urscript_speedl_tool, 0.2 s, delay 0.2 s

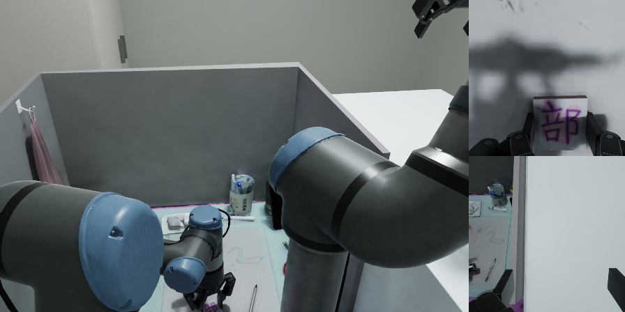R 369 144 688, -4 88 48, 99 -2 12, 87. L -63 851 667, 0 100 0, 90 0 44, 49. Camera 869, 0 50 87, 100 0 0

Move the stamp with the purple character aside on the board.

speedl(in_tool([-0.032, -0.086, 0.084, 0.12, -0.03, -0.45]), a=5) # right
rq_move(0) # right
speedl(in_tool([0.000, 0.000, -0.008, 0.00, 0.00, 0.00]), a=5) # left
rq_move(41) # left
